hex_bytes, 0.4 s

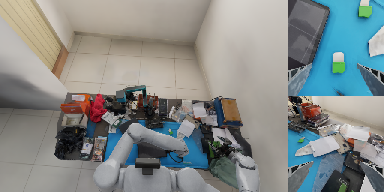R 520 1112 222, -39 56 73, 87 -3 49, 82. L 228 1231 182, -6 99 14, 90 -1 43, 83. Camera 1273, 0 88 47, 100 0 0

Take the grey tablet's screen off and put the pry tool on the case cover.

8008008008008008000167CB82A82C800800800000
